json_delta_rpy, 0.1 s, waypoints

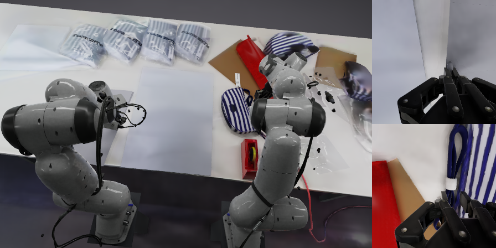R 638 -392 76, -11 29 -95, -33 89 31, 32. L 416 384 53, -1 0 -100, 13 99 0, 9. Camera -105 -14 1126, 47 2 -88, 9 -100 2

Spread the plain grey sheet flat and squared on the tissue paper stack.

{"right": {"position": {"x": 0.1, "y": 0.1, "z": 0.1}, "rotation": {"roll": -0.2, "pitch": -0.5, "yaw": -0.5}}, "left": {"position": {"x": 2.7, "y": 8.7, "z": 31.5}, "rotation": {"roll": -0.3, "pitch": -1.0, "yaw": -0.1}, "grip": 0.00}}
